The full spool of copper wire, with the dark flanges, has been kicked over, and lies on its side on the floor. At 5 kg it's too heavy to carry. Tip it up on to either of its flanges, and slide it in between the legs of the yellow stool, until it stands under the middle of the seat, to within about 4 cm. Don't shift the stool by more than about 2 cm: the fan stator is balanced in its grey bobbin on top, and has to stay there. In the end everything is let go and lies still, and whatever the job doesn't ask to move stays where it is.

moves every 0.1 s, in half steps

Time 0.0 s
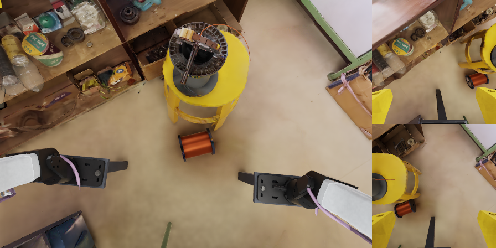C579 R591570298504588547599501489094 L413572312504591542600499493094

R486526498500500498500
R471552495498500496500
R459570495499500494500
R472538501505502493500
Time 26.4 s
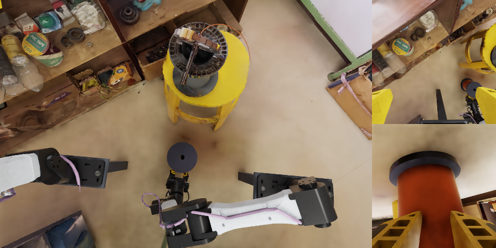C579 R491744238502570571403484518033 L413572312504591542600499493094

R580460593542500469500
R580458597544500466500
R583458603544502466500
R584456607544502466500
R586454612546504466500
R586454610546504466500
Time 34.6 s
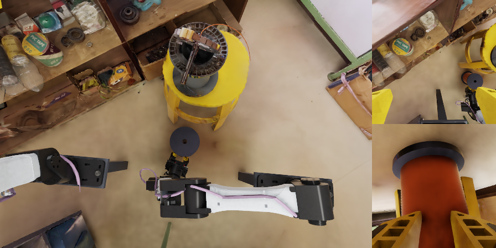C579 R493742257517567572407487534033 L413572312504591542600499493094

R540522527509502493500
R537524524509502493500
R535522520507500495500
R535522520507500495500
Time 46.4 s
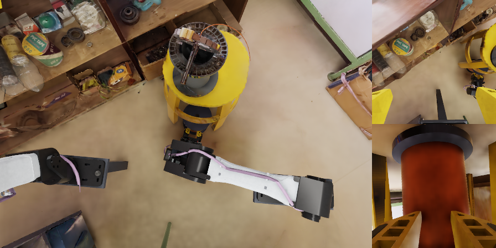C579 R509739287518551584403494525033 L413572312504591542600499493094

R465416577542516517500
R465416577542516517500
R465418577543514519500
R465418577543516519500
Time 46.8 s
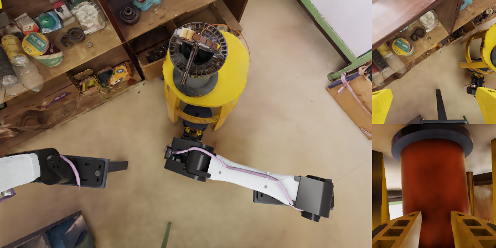C579 R510739288518550585403494524033 L413572312504591542600499493094

R465418579541516521500
R465420579541516521500
R465420577541516523500
R463422575539516523500
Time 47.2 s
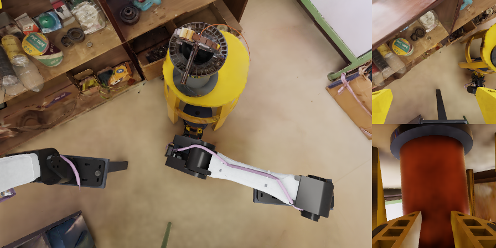C579 R510738290518549585403494524033 L413572312504591542600499493094

R463422575539516523500
R463424575537516526500
R463424575537516526500
R461424577538516528500
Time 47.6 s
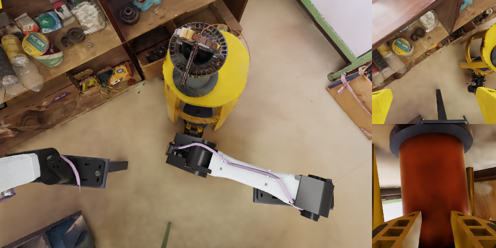C579 R510737292517547586403493523033 L413572312504591542600499493094

R461426577538516528500
R461426577538518528500
R461426575536518528500
R461428573536518530500
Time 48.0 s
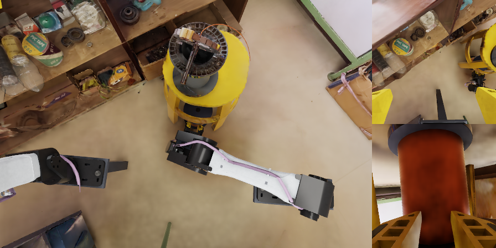C579 R510737294517546587403493523033 L413572312504591542600499493094

R461428573536518530500
R461428575536518530500
R500500500500500500500
R500500500500500500500
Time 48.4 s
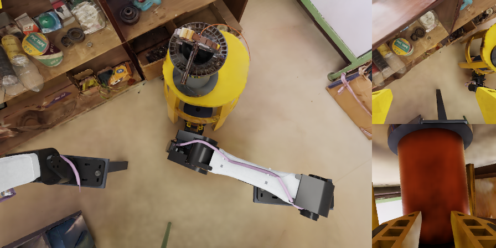C579 R511736295517545587403493523033 L413572312504591542600499493094

hold
R498498502
R496498513503502508500
R493498523504504514500
R487482540510510517500
R479462557519516520500
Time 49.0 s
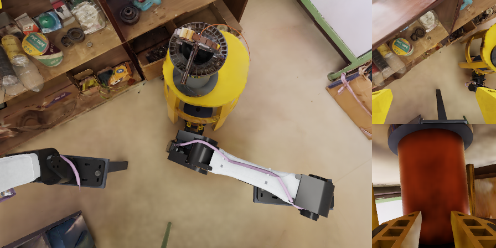C579 R511737294517545588403493522033 L413572312504591542600499493094

R477456561521518522500
R474450568523520523500
R475446572525520525500
R473442576527522525500
R500500500500500500500
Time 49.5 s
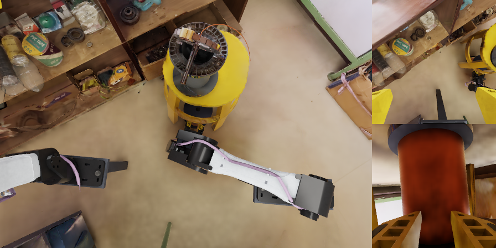C579 R511737295517545587403493523033 L413572312504591542600499493094

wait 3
R501520494498498496500
R502540486493496491500
R503546490493496491500
R503540496493496493500
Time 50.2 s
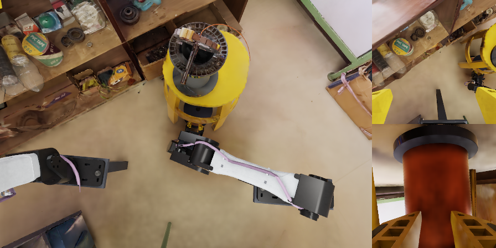C579 R512741295518546587403496523033 L413572312504591542600499493094

R488502518504502501500
R477470539513508506500
R470450550520512512500
R465436563526516515500
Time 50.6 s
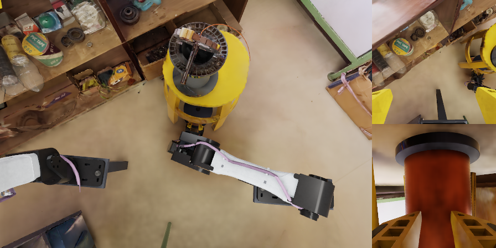C579 R512743294518546587402498522033 L413572312504591542600499493094

R464430567528518517500
R462424571530520518500
R461422573533522520500
R459418578535522522500
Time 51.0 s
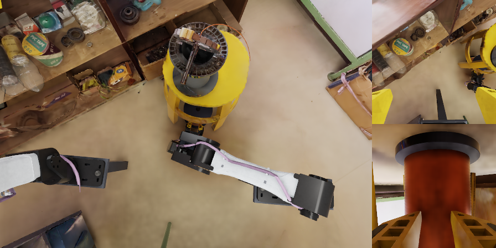C579 R511742295519546587402500521033 L413572312504591542600499493094

R459416580535524522500
R463414579535524524500
R463414579537524524500
R463412579537524524500
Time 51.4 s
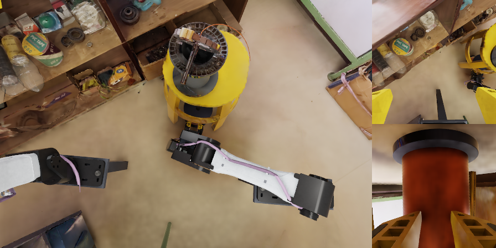C579 R511742296519545587402499522033 L413572312504591542600499493094

R464410581537524524500
R464408583537524524500
R464408585539524525500
R464406585539524525500
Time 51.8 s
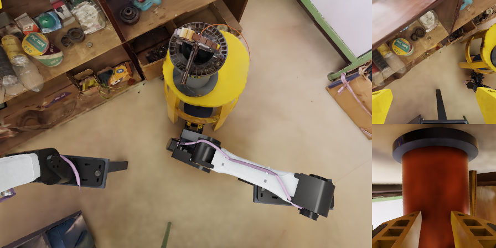C579 R511742297520545587403499522033 L413572312504591542600499493094

R462406585539526525500
R462406585539526525500
R462406585539524525500
R462406585539524525500
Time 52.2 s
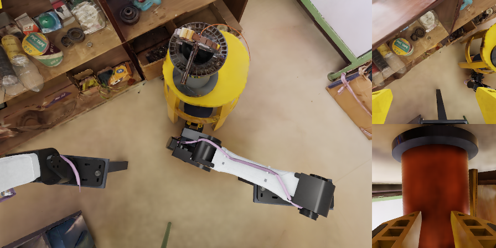C579 R511741298520544587403498523033 L413572312504591542600499493094

R464406587539524525500
R462406587539524525500
R462406585540524527500
R462406585540524527500
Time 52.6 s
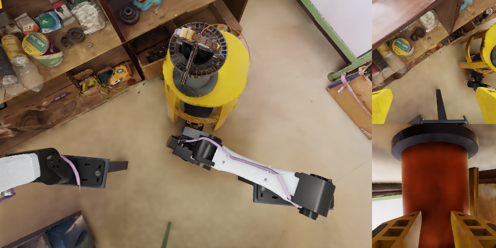C579 R511741300520543588403498524033 L413572312504591542600499493094

R462406585540526527500
R462406585540526527500
R462406587540526527500
R462406587540526527500
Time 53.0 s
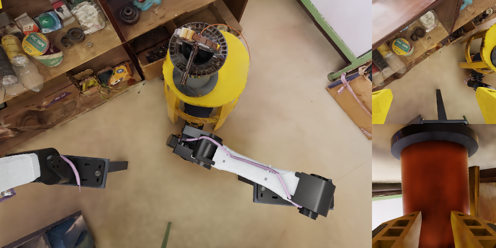C579 R512740301521543588403497524033 L413572312504591542600499493094

R462404587540526527500
R462404587540526529500
R462404587540526529500
R462404587540526529500
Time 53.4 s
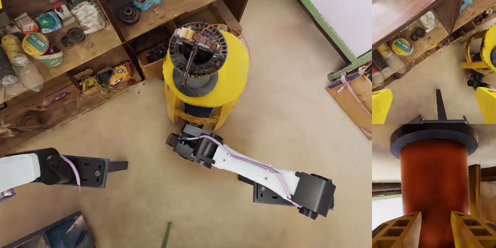C579 R512740302522542588403497525033 L413572312504591542600499493094

R465404589540528529500
R465404589540528529500
R465404589540528529500
R465404589540526527500
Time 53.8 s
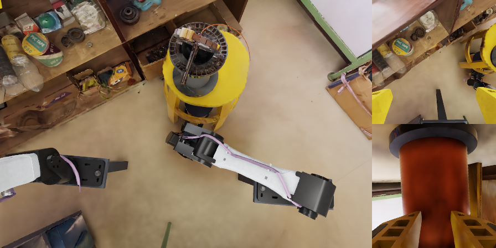C579 R512740303523542588404496527033 L413572312504591542600499493094

R465404589540526527500
R465404589540528529500
R465404589540528529500
R465404589540528529500
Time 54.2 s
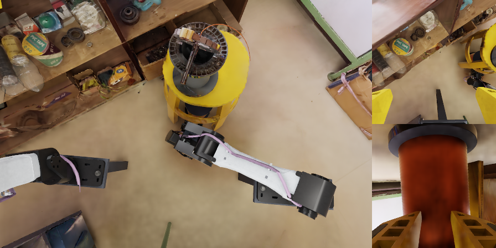C579 R512739304524541588404495528033 L413572312504591542600499493094

R472428568531520524500
R478448549525514519500
R480460537520510516500
R485470526516508514500
R488478518514506512500
R491484509511504511500
R493488505509504509500
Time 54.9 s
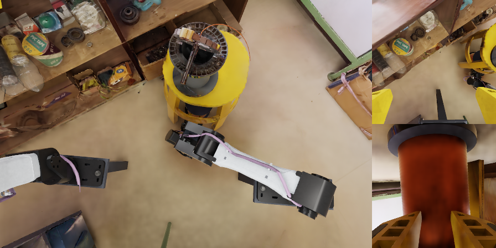C579 R512739305524541588404495528033 L413572312504591542600499493094

R496492500507502507500
R498496496505502505500
R499500492502500504500
R501504488
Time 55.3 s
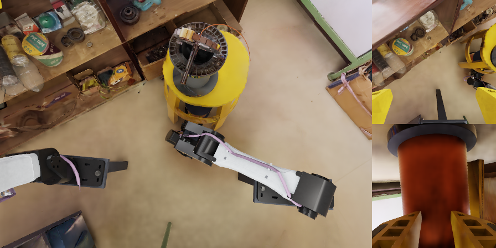C579 R512739305524541588404494528033 L413572312504591542600499493094

R502508484500498502500
R502508482
R500508484
R496506486
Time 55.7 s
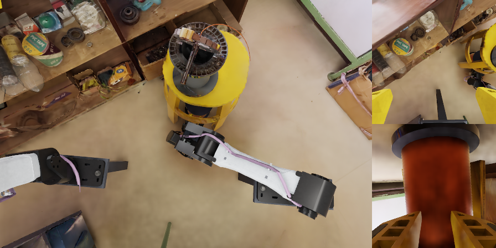C579 R513740304524541588404494529033 L413572312504591542600499493094

R493504489
R487500492
R479496495501498508500
R479496496501498508500
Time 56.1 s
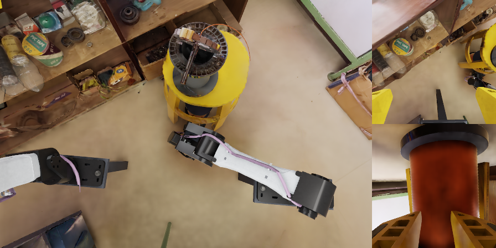C579 R515741303525541588405496530033 L413572312504591542600499493094

R482496498501498506500
R482496498
R482496500
R484496502
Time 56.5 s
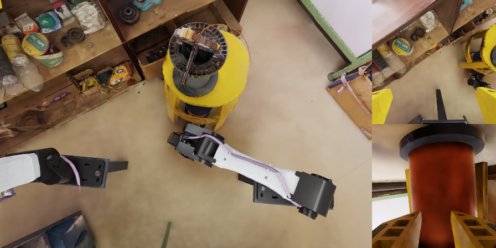C579 R514741302525541588404495529033 L413572312504591542600499493094

R488496503
R488496503
R490496503
R490496503
R490496503
R490496503
R492496503
R492498503
R494498503
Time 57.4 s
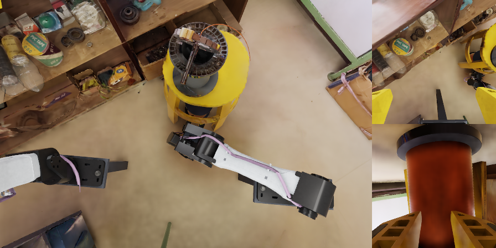C579 R513740303524541588404494529033 L413572312504591542600499493094

R494498503
hold
hold
hold
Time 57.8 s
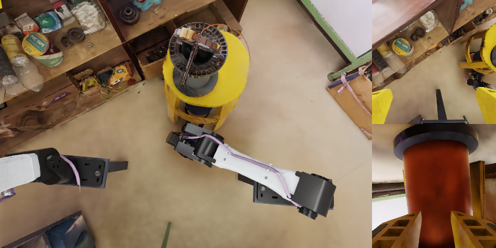C579 R512740303524541588404494529033 L413572312504591542600499493094

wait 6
R499502504500502502500
R493504509500502504500
R486482530509508509500
R486462546516514512500
R490450552520516512500
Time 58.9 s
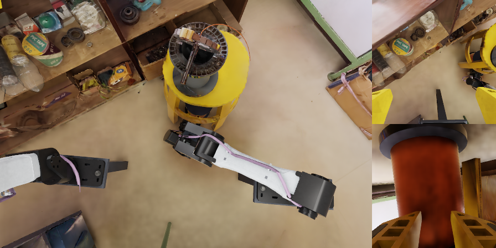C579 R509739305523541588405490529033 L413572312504591542600499493094

R491438558526520513500
R489432562528520515500
R488426568530522514500
R486424570530524516500
R485420574532524518500
R485418576534526518500
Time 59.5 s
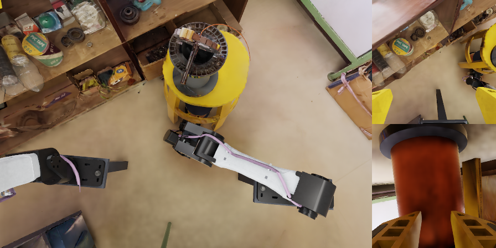C579 R509739305523541588405490530033 L413572312504591542600499493094

R486414580535526520500
R486412582535526520500
R486410586537528522500
R487410588537528524500
R487408590539528525500
R487406594540530527500
R488406596540530527500
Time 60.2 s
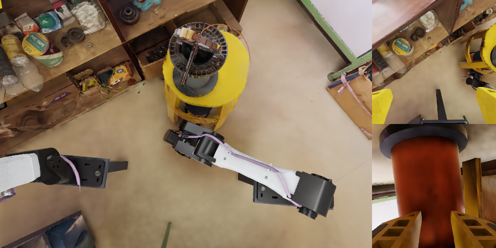C579 R509739305523541588405490530033 L413572312504591542600499493094

R488404598540530529500
R488406598540530529500
R488406598540530529500
R488406598540530529500
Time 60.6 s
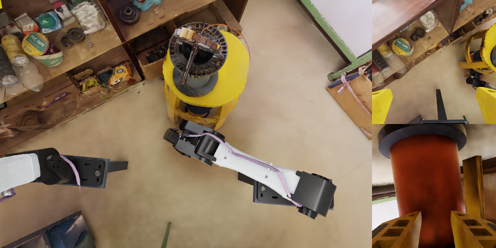C579 R510739306524540588406488531033 L413572312504591542600499493094

R488406598540530531500
R488406600540530531500
R490406600540530531500
R490406600540530531500
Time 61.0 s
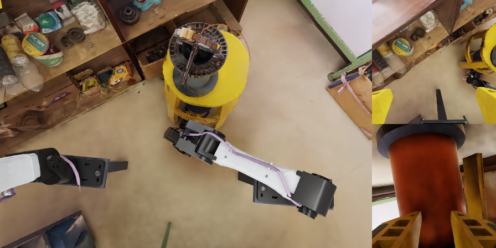C579 R510738308524540589406486532033 L413572312504591542600499493094

R490408600540530531500
R490408598540530531500
R490408598540530531500
R492408598540530531500
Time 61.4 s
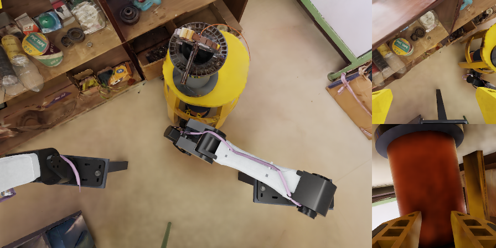C579 R510738309524539589407484533033 L413572312504591542600499493094

R493430577531524526500
R497448559525518521500
R498460547520514518500
R500470536518512514500
R503476528514510512500
R504482520512508513500
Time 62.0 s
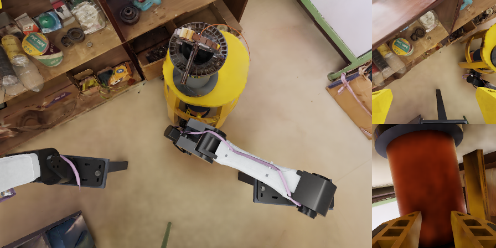C579 R510738309524539589407483533033 L413572312504591542600499493094

R506486515511508511500
R507490509509506509500
R507494505507506507500
R508498501507504505500
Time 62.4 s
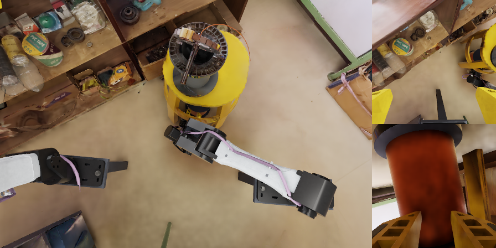C579 R510737309524539589407482533033 L413572312504591542600499493094

R510502497504502503500
R511506493
R513506492
R516506496
R516506496
R516506496
R516506496
R516506496
R514506496
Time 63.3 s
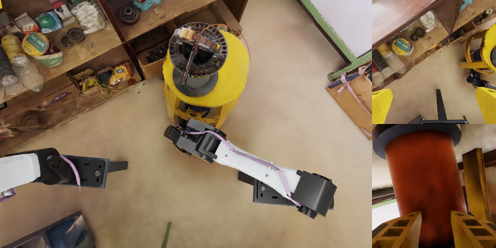C579 R510737309524539589408480533033 L413572312504591542600499493094

R514506496
R514506496
R514504496
R508502497
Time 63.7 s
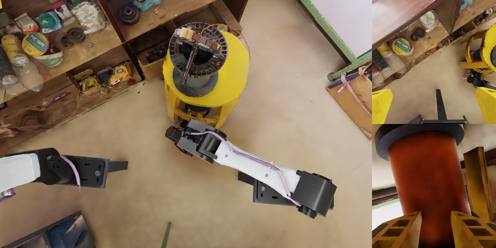C579 R511738309524538589408479534033 L413572312504591542600499493094

R504500498
hold
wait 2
R498484520504504501500
R495466541511508507500
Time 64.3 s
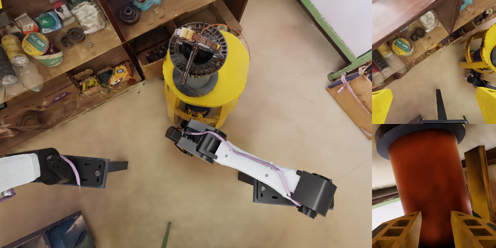C579 R511738309524537590408479534033 L413572312504591542600499493094

R488450554515512510500
R486436566520516516500
R487432572522518517500
R485426578525520519500
R486422582527522519500
R484418587527522521500
R485416591529522521500
R485414594529522523500
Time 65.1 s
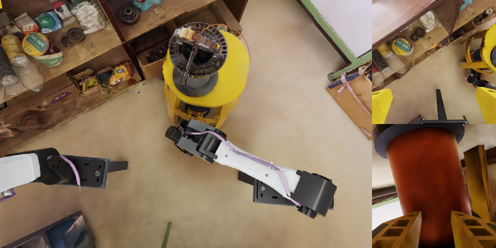C579 R511738309524537590408479534033 L413572312504591542600499493094

R486412596529522525500
R486410598531522524500
R486410598531520526500
R486410596531520526500
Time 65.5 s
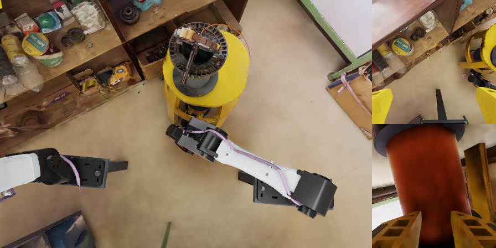C579 R511737311524536590408479534033 L413572312504591542600499493094

R485412594530520529500
R485414593530518529500
R486436566523512521500
R488454546516508516500
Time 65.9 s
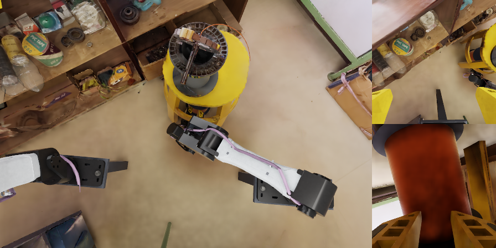C579 R512736312524536590408478533033 L413572312504591542600499493094

R490466533512504513500
R491476521507502511500
R493482511505500507500
R492490503503500506500
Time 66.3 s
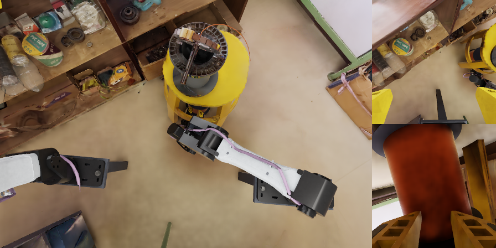C579 R512736312523536591409476533033 L413572312504591542600499493094

R494494497500498502500
R495498493
R497502488498496498500
R499504488
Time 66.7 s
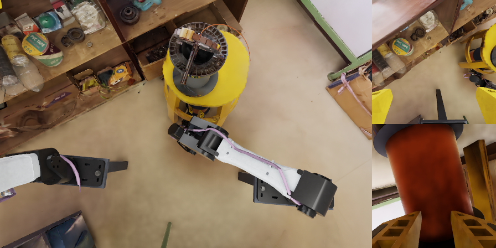C579 R512736312523536591409476533033 L413572312504591542600499493094

R498506484496496499500
R496510480494494497500
R498510480494494497500
R494506487496496499500
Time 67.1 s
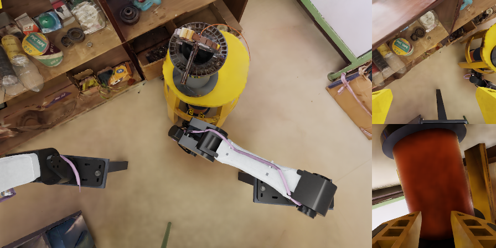C579 R513737310522537590408478532033 L413572312504591542600499493094

R495504491
R493504495
R493502495
R491502495
R491502495
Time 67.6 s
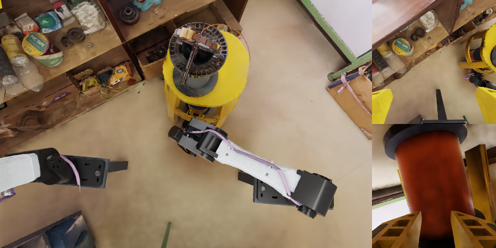C579 R513738309522537590408478532033 L413572312504591542600499493094

R494502497
R494502499
R496502500
hold
R496500500
hold
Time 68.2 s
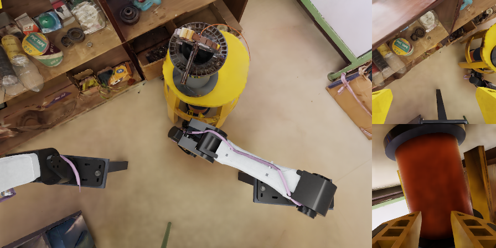C579 R513738309522537590408478531033 L413572312504591542600499493094

R496502480496494497500
R493502463491492495500
R488500437487488492514
R477492426487488492514
